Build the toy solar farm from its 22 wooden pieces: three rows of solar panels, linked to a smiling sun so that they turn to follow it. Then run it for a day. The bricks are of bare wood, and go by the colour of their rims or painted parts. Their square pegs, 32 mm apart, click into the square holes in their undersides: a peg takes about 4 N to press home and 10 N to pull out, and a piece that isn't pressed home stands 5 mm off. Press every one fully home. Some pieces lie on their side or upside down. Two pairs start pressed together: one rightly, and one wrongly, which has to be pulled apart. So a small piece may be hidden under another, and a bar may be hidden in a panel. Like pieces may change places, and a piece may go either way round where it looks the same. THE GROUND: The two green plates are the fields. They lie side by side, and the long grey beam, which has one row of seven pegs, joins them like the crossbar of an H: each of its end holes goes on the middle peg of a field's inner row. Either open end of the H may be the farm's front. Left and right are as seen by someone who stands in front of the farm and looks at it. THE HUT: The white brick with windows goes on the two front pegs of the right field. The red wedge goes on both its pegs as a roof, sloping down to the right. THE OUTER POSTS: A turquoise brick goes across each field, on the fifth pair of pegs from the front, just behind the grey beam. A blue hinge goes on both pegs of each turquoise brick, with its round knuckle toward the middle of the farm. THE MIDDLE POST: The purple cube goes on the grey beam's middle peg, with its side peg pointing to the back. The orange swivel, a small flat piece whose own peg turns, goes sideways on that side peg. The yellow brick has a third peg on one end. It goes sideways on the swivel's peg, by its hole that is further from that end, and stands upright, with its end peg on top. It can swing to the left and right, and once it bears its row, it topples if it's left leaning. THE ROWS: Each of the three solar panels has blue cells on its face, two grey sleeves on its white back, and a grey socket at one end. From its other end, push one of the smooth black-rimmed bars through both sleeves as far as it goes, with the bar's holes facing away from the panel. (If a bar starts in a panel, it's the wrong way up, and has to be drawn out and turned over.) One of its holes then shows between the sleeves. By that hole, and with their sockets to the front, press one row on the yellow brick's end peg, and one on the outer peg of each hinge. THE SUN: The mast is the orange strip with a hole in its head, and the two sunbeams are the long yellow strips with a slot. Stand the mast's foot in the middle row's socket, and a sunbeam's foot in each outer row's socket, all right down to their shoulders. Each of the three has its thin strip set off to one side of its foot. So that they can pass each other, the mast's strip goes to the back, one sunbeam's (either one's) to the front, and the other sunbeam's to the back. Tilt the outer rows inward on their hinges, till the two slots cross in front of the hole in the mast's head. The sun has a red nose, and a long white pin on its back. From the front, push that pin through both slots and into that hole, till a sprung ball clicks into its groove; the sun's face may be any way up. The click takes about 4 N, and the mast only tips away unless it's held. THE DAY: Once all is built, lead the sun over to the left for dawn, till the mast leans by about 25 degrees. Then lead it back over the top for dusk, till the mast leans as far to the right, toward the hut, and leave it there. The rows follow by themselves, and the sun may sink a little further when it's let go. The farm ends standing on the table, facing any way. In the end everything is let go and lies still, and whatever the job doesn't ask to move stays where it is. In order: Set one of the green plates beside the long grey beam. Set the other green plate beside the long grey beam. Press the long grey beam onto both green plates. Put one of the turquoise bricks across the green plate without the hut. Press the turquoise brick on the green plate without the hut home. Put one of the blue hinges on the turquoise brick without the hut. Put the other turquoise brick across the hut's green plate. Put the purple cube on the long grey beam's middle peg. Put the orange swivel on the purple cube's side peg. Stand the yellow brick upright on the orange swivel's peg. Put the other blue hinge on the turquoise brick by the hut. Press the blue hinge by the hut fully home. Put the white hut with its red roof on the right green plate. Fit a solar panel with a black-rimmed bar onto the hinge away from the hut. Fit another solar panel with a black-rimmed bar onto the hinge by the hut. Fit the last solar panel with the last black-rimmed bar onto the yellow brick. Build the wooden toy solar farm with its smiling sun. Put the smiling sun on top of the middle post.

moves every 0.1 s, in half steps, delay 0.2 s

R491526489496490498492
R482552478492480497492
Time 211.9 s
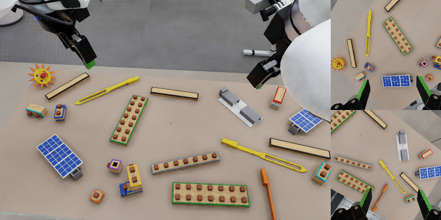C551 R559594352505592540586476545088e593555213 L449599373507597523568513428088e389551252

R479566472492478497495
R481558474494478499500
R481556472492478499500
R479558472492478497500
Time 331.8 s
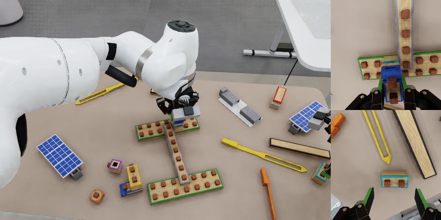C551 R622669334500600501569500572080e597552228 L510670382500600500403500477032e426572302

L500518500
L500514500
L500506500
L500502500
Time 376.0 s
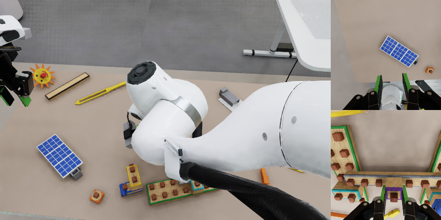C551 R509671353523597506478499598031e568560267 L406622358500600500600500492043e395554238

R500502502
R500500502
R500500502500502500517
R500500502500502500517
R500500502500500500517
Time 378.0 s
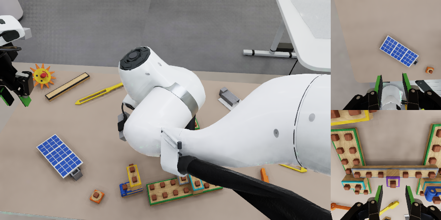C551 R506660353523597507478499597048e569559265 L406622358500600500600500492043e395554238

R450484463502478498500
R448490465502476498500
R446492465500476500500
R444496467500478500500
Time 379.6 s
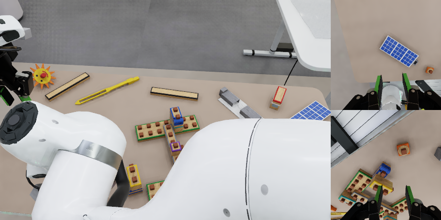C551 R459656322515597520419500559048e557563262 L406622358500600500600500492043e395554238

R481520492500488500500
R481526492500484500500
R474534485502486500500
R487520493502492500500
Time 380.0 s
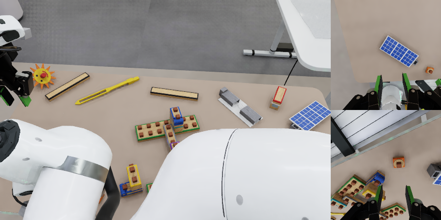C551 R452660318513597522413501549048e553565262 L406622358500600500600500492043e395554238

R494512501
R496514502500496502500
R496522498500494500500
R496518500
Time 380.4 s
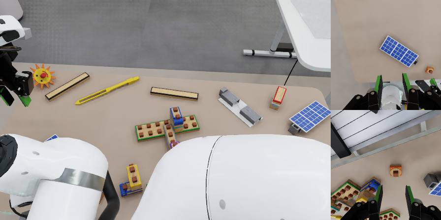C551 R449665316512597523410500544048e551567263 L406622358500600500600500492043e395554238

R496512500502496500500
R496512500
R496514500500496500500
R496514500
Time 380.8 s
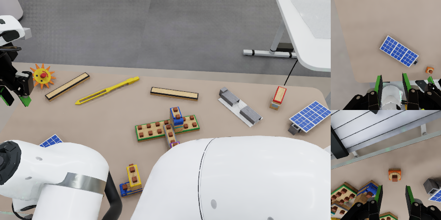C551 R449669316511597523409501541048e550568264 L406622358500600500600500492043e395554238

R498506502
hold
hold
hold
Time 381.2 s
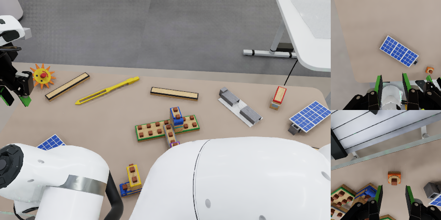C551 R448671316511597523409501540048e549569264 L406622358500600500600500492043e395554238

R501524506504496502500
R505550512504496502500
R505558514
R501540514
R501516508
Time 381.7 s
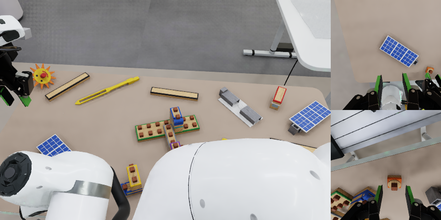C551 R449677317510596525408500539048e548569265 L406622358500600500600500492043e395554238

R500514504
R500512504
R500510502
R500502500502500500492
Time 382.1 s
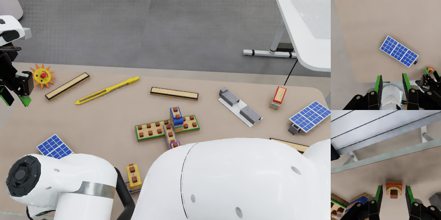C551 R449682319510596525408500539048e547571266 L406622358500600500600500492043e395554238

R500502500502500500492
R500502500500500500460
R500502502500500500460
R500502502500500500463
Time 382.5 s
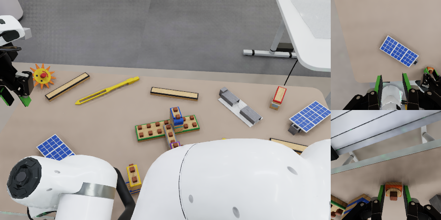C551 R449682319510596525408500539038e547571266 L406622358500600500600500492043e395554238

R500502500500500500469
R500494500500500500469
R500486500500500500469
R500448500
R502418498
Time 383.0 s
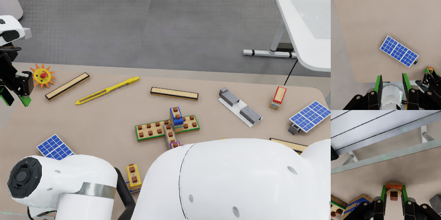C551 R449682319510596525408499539031e547571266 L406622358500600500600500492043e395554238

R504438496
R504486496
R502516500
R498504502
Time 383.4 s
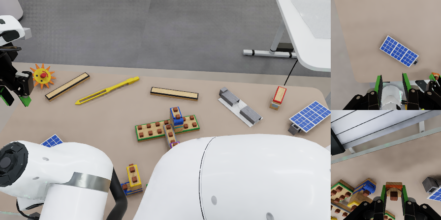C551 R449670319510596525408500539031e550568264 L406622358500600500600500492043e395554238

R500492502
R502496500
hold
hold
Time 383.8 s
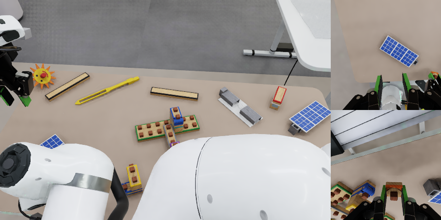C551 R449671319510596525408499539031e550568265 L406622358500600500600500492043e395554238

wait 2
R515476507491506509490
R527454511482512520490
R540444520479512526490
R542456514480510524490
R541474512480512524490
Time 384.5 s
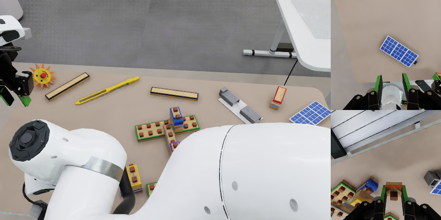C551 R453665322502598517411494545031e556564264 L406622358500600500600500492043e395554238

R548476519478512524490
R555482525479512526490
R553488523481512526490
R553494523481512526490
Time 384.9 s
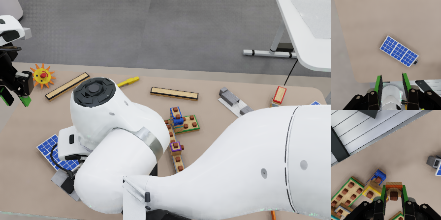C551 R463658326486599503417487555031e568558261 L406622358500600500600500492043e395554238

R555494523480512524490
R555494527481512526490
R553494525481512526490
R553496525481512526490
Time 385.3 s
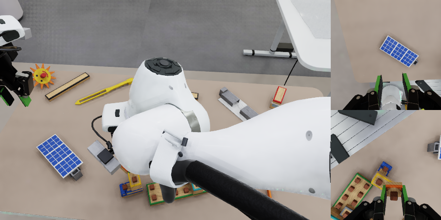C551 R475657332468594491426482565031e576555258 L406622358500600500600500492043e395554238

R553496527480512524490
R553496525480512524490
R553496525481512526490
R555496527483512526490
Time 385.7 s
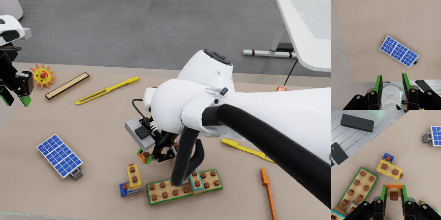C551 R487656337451585482437480575031e581554258 L406622358500600500600500492043e395554238

R555498527483512526490
R553500527480512524490
R551502529480512524490
R551506531481512526490
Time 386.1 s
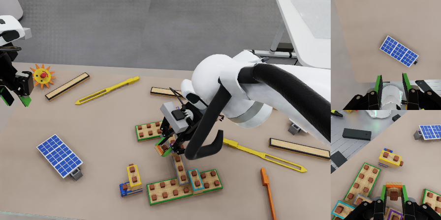C551 R499656343435572476449481584031e584554260 L406622358500600500600500492043e395554238

R551506531483514526490
R551512531483514526490
R551516529482512524490
R545526528480512524490
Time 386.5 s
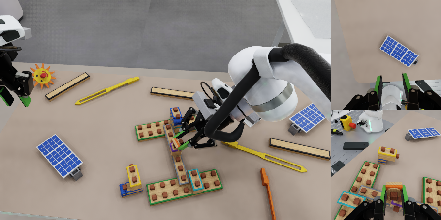C551 R511657349421555474461486591031e586556267 L406622358500600500600500492043e395554238

R541530528482512524490
R522520518491508515490
R513520513493506513490
R505520512491506511490
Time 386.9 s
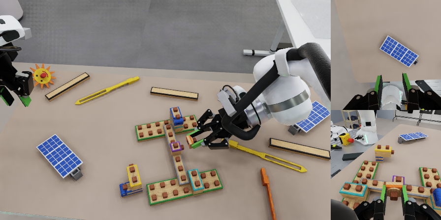C551 R521663353411538475471493595031e588560277 L406622358500600500600500492043e395554238

R513532513489508513490
R515528513493506511490
R505506510499504506490
R493504507500502504490
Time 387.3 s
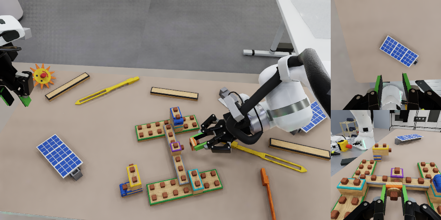C551 R523668355407529477476498597031e589564284 L406622358500600500600500492043e395554238

R488508503
R488514501498502504490
R490512505
R490510505498502504490
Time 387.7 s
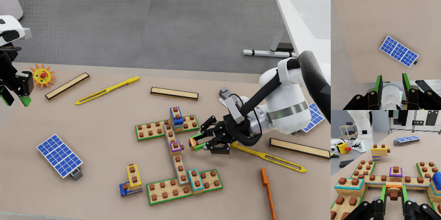C551 R522670355406526478477498597031e589565286 L406622358500600500600500492043e395554238

R488510505498502504490
R492508505
R498504504
R501498506
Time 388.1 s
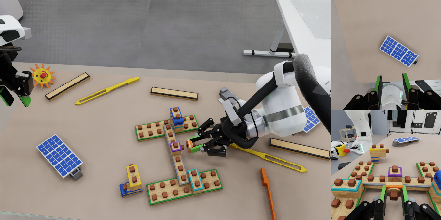C551 R520672355405523479478500598031e588567288 L406622358500600500600500492043e395554238

R500498504
hold
hold
hold
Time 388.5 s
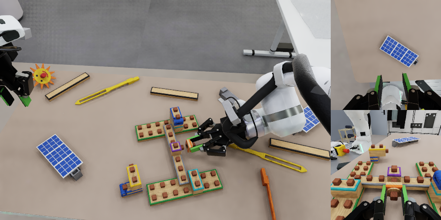C551 R520672355405523479478499598031e588567289 L406622358500600500600500492043e395554238

L526512497506510495460
L554526495509520491460
L567536491513524489460
L561532492515524488470
L560528494515522486479
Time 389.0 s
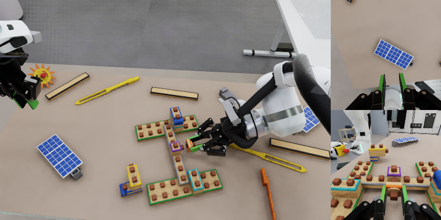C551 R520672356405523479478499598031e588567289 L413625357504600504598496482026e394554236

L561530492513522487489
L561532492513524489500
L562530494513524489500
L561530492513522487500
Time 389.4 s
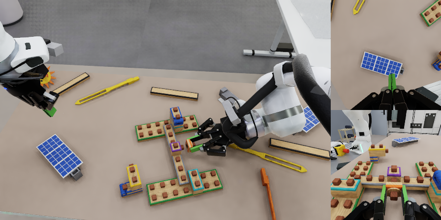C551 R520672356405523479478499598031e588567289 L426632356514598512593491464000e391556231

L561530492513522487500
L559530492513524487500
L562528494513524489500
L562530496513522487500
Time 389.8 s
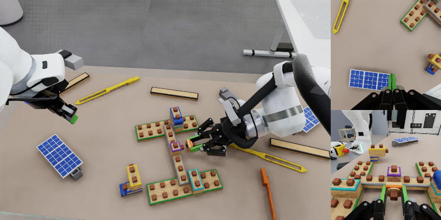C551 R520672356405523479478499598031e588567289 L439638355525595517584488447000e387556231

L564532495513522487500
L562532494513522487500
L560528494513522489500
L562528494513524487500
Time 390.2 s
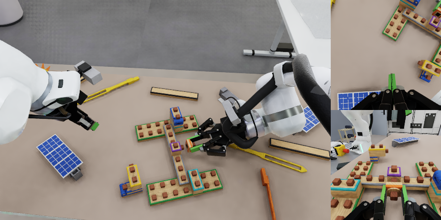C551 R520672356405523479478499598031e588567289 L453644353536591521572487432000e383555235

L562530496513524487500
L562532496513522487500
L562530496513522489500
L562528494511524487500
